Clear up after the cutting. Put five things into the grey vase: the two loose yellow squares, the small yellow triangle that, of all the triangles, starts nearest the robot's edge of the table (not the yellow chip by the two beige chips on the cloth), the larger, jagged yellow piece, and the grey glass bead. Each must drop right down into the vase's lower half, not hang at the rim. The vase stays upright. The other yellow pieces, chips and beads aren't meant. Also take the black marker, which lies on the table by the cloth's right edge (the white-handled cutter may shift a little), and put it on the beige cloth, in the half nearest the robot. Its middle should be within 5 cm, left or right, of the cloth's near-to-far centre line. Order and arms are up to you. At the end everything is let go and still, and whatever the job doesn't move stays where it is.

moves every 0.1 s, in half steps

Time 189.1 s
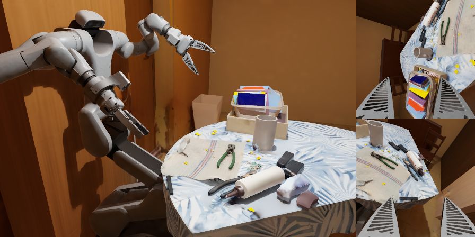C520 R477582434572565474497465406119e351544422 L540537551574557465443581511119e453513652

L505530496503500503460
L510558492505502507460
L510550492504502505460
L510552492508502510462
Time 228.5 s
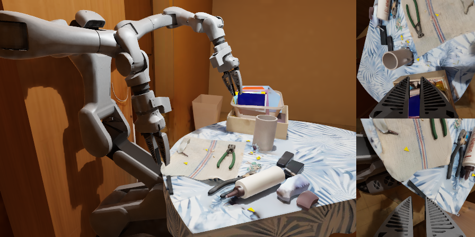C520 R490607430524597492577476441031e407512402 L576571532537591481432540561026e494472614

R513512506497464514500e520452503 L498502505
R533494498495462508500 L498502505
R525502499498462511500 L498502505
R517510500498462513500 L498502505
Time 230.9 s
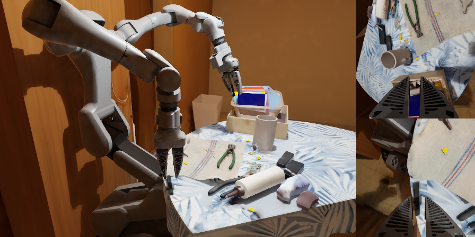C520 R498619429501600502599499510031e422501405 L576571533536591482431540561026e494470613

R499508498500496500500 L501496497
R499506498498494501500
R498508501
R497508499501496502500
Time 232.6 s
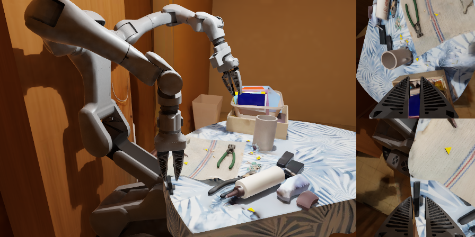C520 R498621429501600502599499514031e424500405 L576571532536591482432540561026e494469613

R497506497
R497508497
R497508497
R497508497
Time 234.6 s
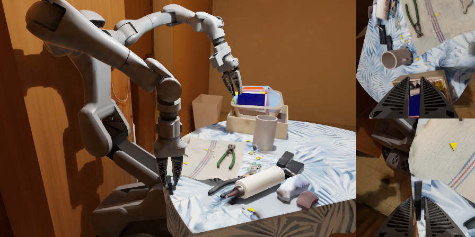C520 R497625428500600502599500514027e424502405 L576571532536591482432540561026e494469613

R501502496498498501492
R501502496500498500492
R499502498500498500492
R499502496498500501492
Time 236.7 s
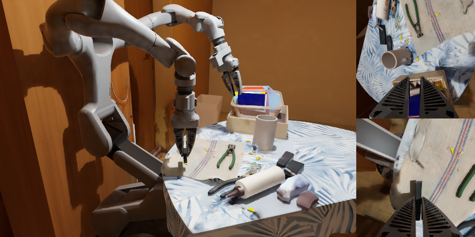C520 R513612460502600502600498501014e446499418 L576571532536591482432540561026e494469613

R548514614496514501500e591544575
R534532605499514504500
R535536596499510503500
R527540573499506503500
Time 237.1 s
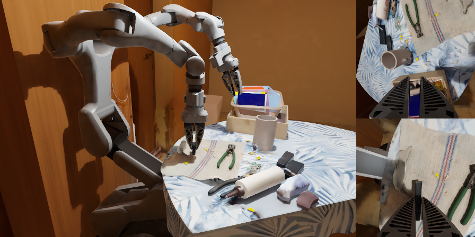C520 R521617480501600501600499492014e460507432 L576571532536591482432540561026e494469613

R518544555
R510538533
R503528520
R501514508
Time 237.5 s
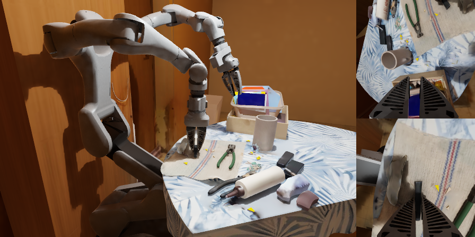C520 R523623486500600501600500492014e464512438 L576571532536591482432540561026e494469613

R501504504
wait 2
R503502501
R503504501
R503504501
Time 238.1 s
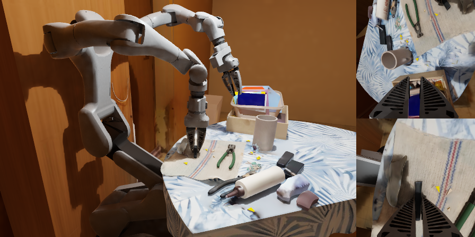C520 R523624486500600501600500492014e465513439 L576571532536591482432540561026e494469613

hold
R502502499
R504502499
R502502499499502498514
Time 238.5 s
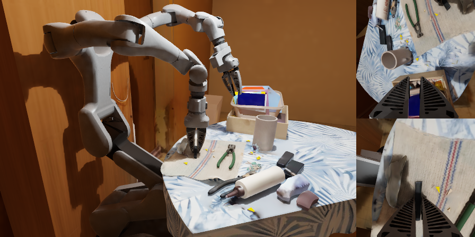C520 R523625486500600501600500491016e465513439 L576571532536591482432540561026e494469613

R502500499499500498510
R500500500500500500505
hold
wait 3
R497486499
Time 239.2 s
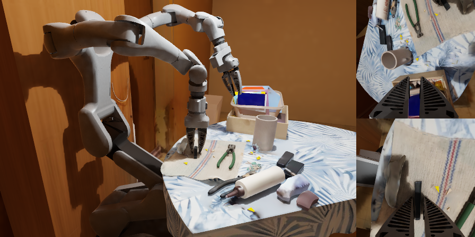C520 R523624486501600501600500491023e464513438 L576571532536591482432540561026e494469613

R499474496
R494458483
R487448471
R474456448500504500507
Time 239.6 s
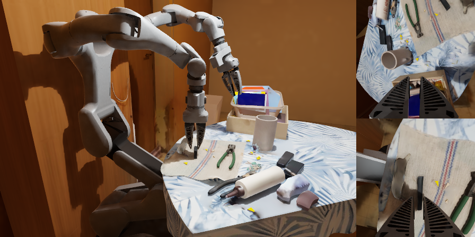C520 R522618483501600501600500492023e463508435 L576571532536591482432540561026e494469613

R465468428500506500507
R460494421500508500506
R464510424499508498500
R472524442
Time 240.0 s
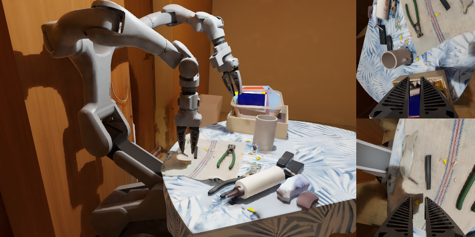C520 R513617468501600501599500487030e453505423 L576571532536591482432540561026e494469613

R485530459500504500500
R492530477
R493526488
R498514494
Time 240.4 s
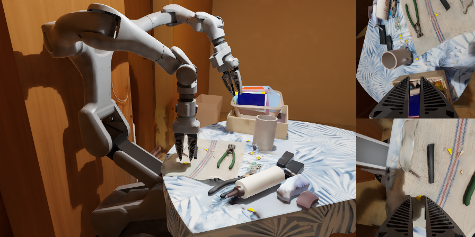C520 R512621464500600501599500486030e451508421 L576571532536591482432540561026e494469613

R499506496e496512495
R501504496e497510497
R497504497
hold
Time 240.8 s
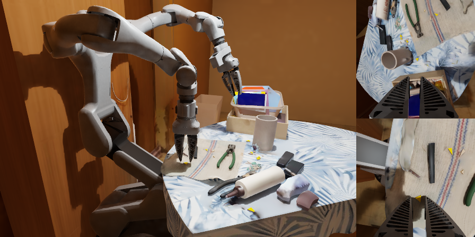C520 R512622464500600502599500486030e450509420 L576571532536591482432540561026e494469613

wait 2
R501502497499504498500
R502504499499506498500
R499504503500508500500
R498506505501508502500
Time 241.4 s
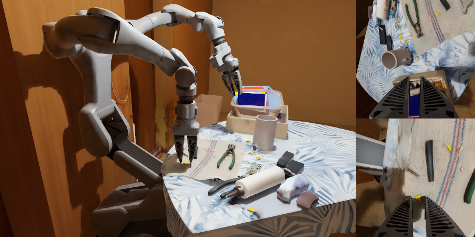C520 R512623463501600501598499482030e450510420 L576571532536591482432540561026e494469613

R499504504501506502500
R499504504
R499504504500504500500
R499504504
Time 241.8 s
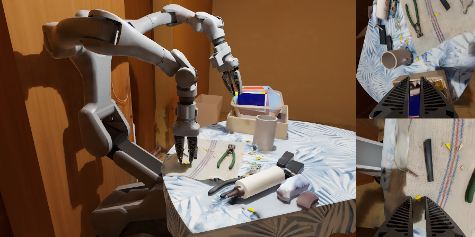C520 R512624463501600500598499479030e451511421 L576571532536591482432540561026e494469613

R498504505502504499500
R498504505
R497504503
R499502504
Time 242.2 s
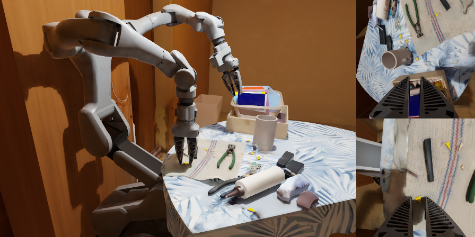C520 R512625463501600501598499478030e451512421 L576571532536591482432540561026e494469613

R499502504
R499502504
R499504504
R499504504
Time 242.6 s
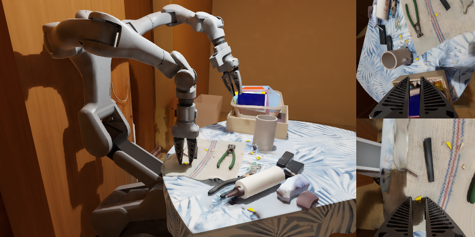C520 R512625463501600501598499478030e451512421 L576571532536591481432540561026e494469613

R499502504
R500500500
hold
R500498500
R501496502
R499494503
R499496503
hold
R500500500500500500495
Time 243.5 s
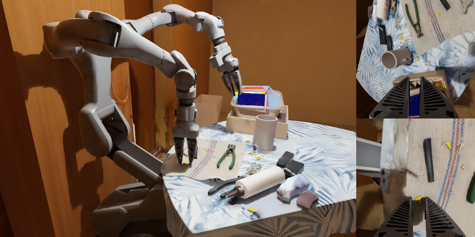C520 R512625463501600501598499478031e451512421 L576571532536591481432540561026e494469613

R500502500500500500495
R499502503500500500492
R499500503500500500492
R498500501500500500492
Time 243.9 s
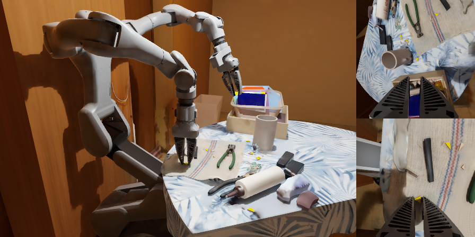C520 R512625463502600501598499478019e451512421 L576571532536591481432540561026e494469613

R498500501500500500492
R498500501500500500493
R500500500500500500494
R500500500500502500495
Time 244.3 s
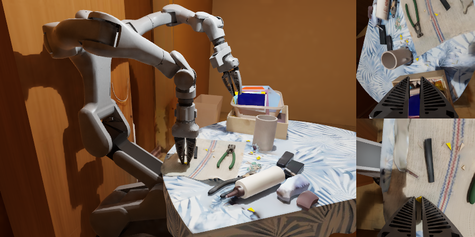C520 R512625463502600501598498478013e451512421 L576571532536591481432540561026e494469613

R500500500500502500495
R498500501501500502506
hold
hold
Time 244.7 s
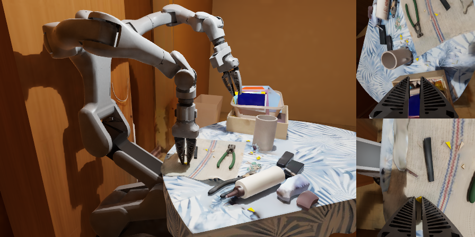C520 R512625463501600501597499478013e451512421 L576571532536591481432540561026e494469613

hold
hold
R508484505
R516468509
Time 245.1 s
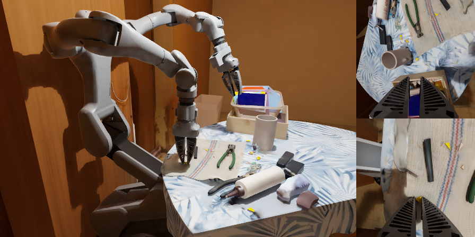C520 R512624463501600500598499478013e452511421 L576571532536591481432540561026e494469613

R538450518500506494500
R557438528502512489500
R577432529503522484500
R591428535505528479500
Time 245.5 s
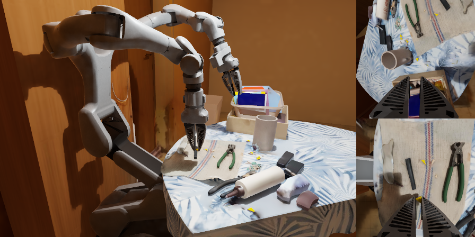C520 R526610470511599502594491467013e455509426 L576571532536591481432540561026e494469613

R599432538507532474500
R600438540509536473500
R597446539512540474500
R596454542514540474500e530540547
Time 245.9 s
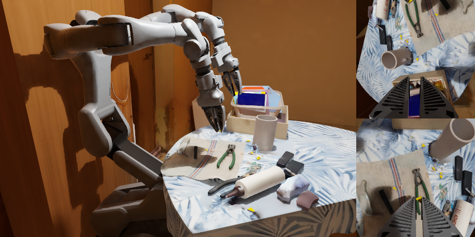C520 R549595479533594505578475443013e461515433 L576571532536591481432540561026e494469613

R592464543518540474500e527532545
R608452546521540471500
R613456546522538473500
R601476550523534477500
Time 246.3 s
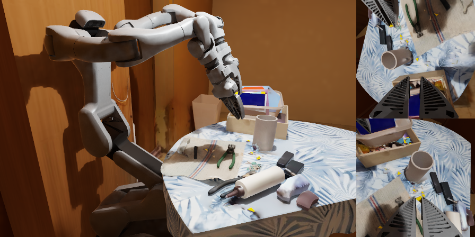C520 R572584488554584506553471420013e467522444 L576571532536591481432540561026e494469613

R607480559526528478500e517520553
R611484559524526478500e518504555
R613484548518522480500
R599502549518514485500
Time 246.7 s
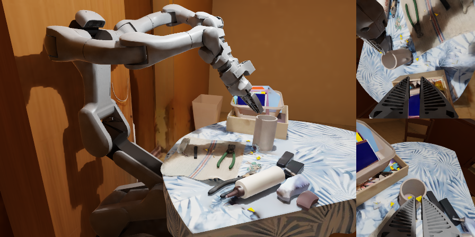C520 R592582497566575507535478409013e470525455 L576571532536591481432540561026e494469613

R569526537509506490500
R541544525
R521538516
R510524509
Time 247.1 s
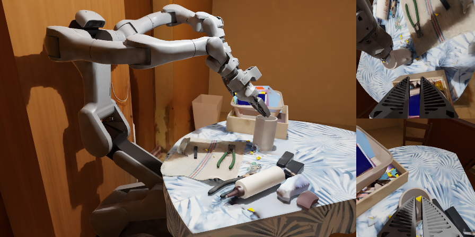C520 R603588502569572509532480407013e471527466 L576571532536591481432540561026e494469613

R503514503
R500508500
hold
hold
hold
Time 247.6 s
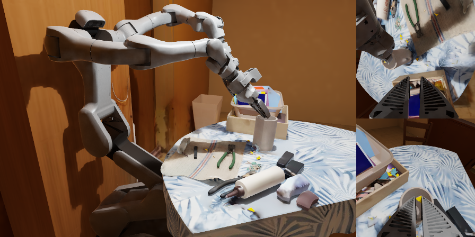C520 R603590502569572509532480407013e471527466 L576571532536591481432540561026e494469613

R502502499498500501514
R502500499500500500509
R500496500
R502496499
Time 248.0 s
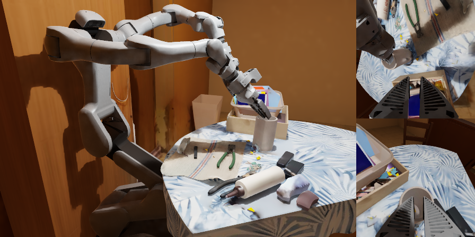C520 R603590502569572509533480408022e471527467 L576571532536591481432540561026e494469613

hold
hold
hold
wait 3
R498482494
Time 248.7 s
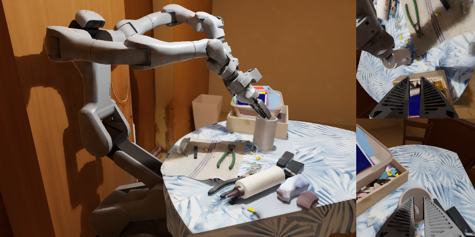C520 R603589502569572509532480407022e471527466 L576571532536591481432540561026e494469613

R496468489
R486466462499502504500
R477468442500504506500
R468488414503504508500
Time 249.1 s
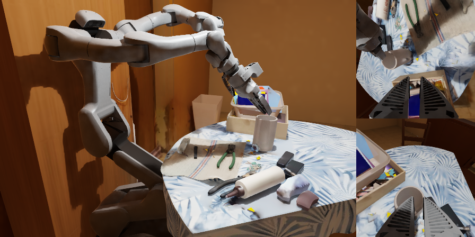C520 R600583495568573509532482407022e471524460 L576571532536591481432540561026e494469613

R461510393503504509500
R457536382505506513500
R455550382505508515500
R456564384504508518500
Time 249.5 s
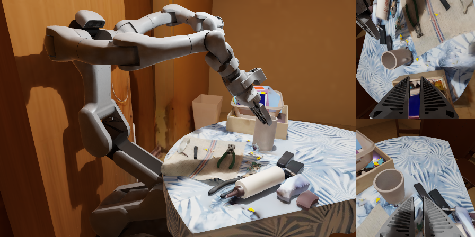C520 R593589474562578510530489405022e467525446 L576571532536591481432540561026e494469613

R454574387504506518500
R458580392503508514500
R463586399503508514500
R471590419502506512500
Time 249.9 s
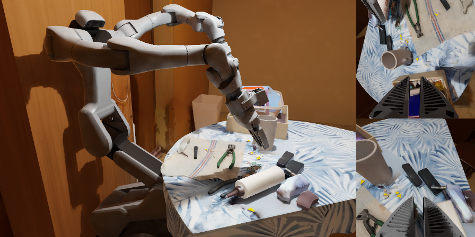C520 R585603457554583510527494404022e463528439 L576571532536591481432540561026e494469613

R479582435501506508500
R483574459500504506500
R488568473
R493548488
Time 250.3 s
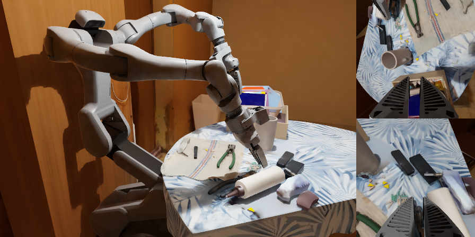C520 R583618447551585509525496403022e462533440 L576571532536591481432540561026e494469613

R493534492
R496520495
R497512497
R497506499
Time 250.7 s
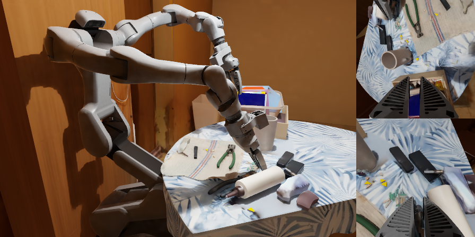C520 R582621447551585510525496403022e462534441 L576571532536591481432540561026e494469613

R497506497
R497506497
R497506497
R497506497
R496504495
R497502497
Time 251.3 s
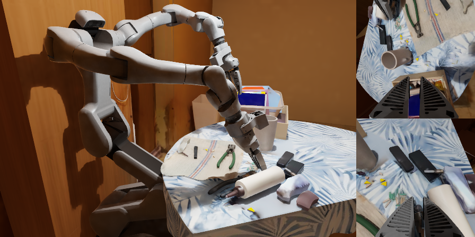C520 R582621447551585509525496403022e462535441 L576571532536591481432540561026e494469613

hold
R497502497
R499502496
R499502496
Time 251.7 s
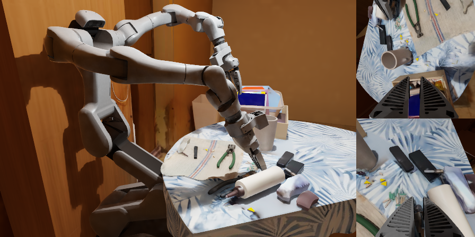C520 R582621447551585509525496403022e462535440 L576571532536591481432540561026e494469613

hold
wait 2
R497504499
R497506499
R497506499
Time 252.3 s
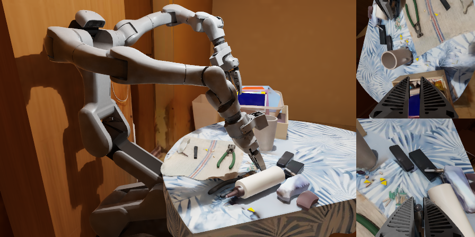C520 R582622447551586509525496403022e461535440 L576571532536591481432540561026e494469613

R499506498
R499506498
R499506498
R499506498
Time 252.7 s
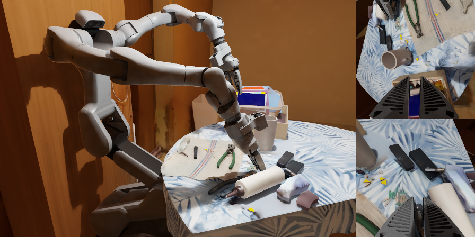C520 R582623447551586510525496403022e461535440 L576571532536591481432540561026e494469613

R499506498
R499506498
R499508498
R499508496
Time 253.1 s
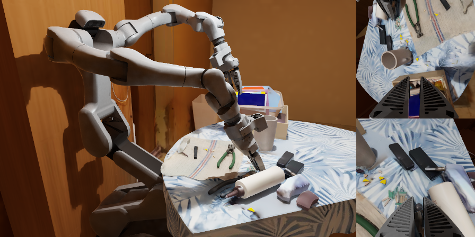C520 R582624447551586510525496403022e461536441 L576571532536591481432540561026e494469613

R499506498
R501504497
R501504497
R500504500
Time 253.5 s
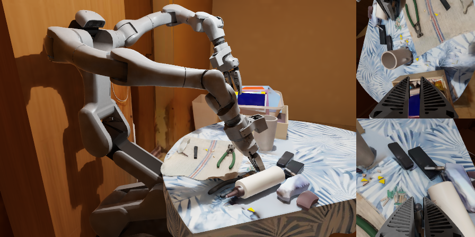C520 R582624446551585509525496403022e461536441 L576571532536591481432540561026e494469613

R498504501
R498504501
R500504500
R501504497
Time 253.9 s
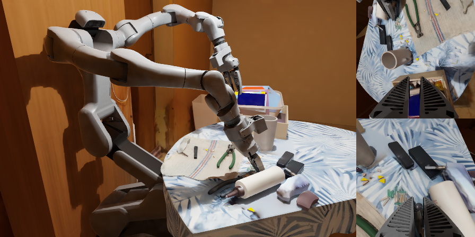C520 R582625446551586509525496403022e461536441 L576571532536591481432540561026e494469613

R499504498
R500504500
R500500500
hold
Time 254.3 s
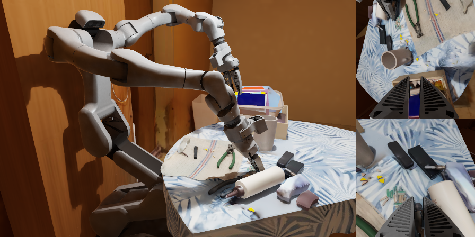C520 R582625446551585509525496403022e461537441 L576571532536591481432540561026e494469613

R498498501
hold
hold
hold
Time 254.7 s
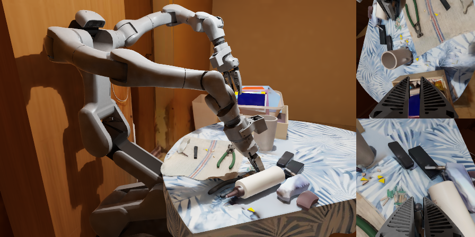C520 R582625446551585509525495403022e461537441 L576571532536591481432540561026e494469613

hold
R496498499
R494502500
R496504499
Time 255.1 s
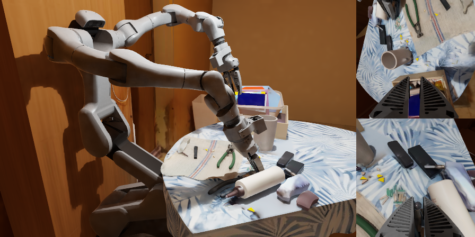C520 R581625446551585509525495403022e460537440 L576571532536591481432540561026e494469613

R496506501
R494506502
R494504500
R491504499
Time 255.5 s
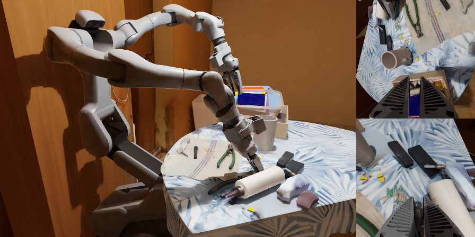C520 R581625446552585509525495403022e460537439 L576571532536591481432540561026e494469613

R491504499
R494504500
R496504501
R496504501501500502495
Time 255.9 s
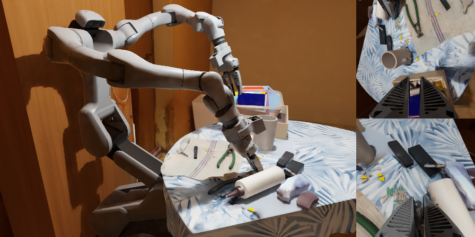C520 R580625446552585509525495403021e459537438 L576571532536591481432540561026e494469613

R496504499501500502495
R496504499500500500495
R497502497500500500495
R497504497501502502495
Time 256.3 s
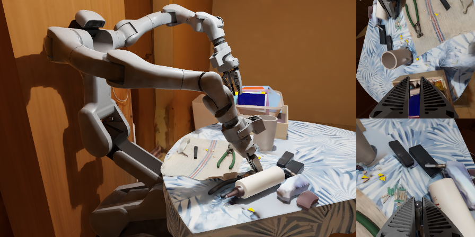C520 R580625446552585510525496403017e459537438 L576571532536591481432540561026e494469613

R497504499501502502495
R497502499498500501507
hold
R497500499
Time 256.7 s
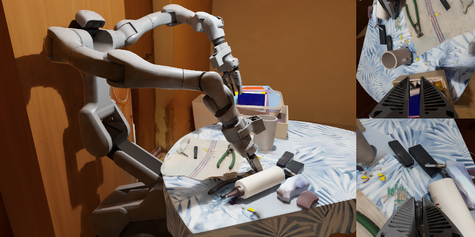C520 R580625446551585509525495403017e459537438 L576571532536591481432540561026e494469613

R497504499
R500500500
hold
R498498501
R497498499
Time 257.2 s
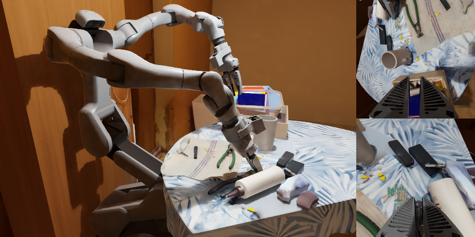C520 R580625446551585509525495403017e459537438 L576571532536591481432540561026e494469613

hold
hold
hold
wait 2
R501482504
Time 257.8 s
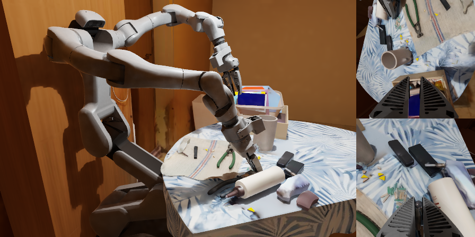C520 R580625446551585509525495403017e459537438 L576571532536591481432540561026e494469613

R502464506
R510438516501500496500
R512424521500500494500
R521412539499500492500
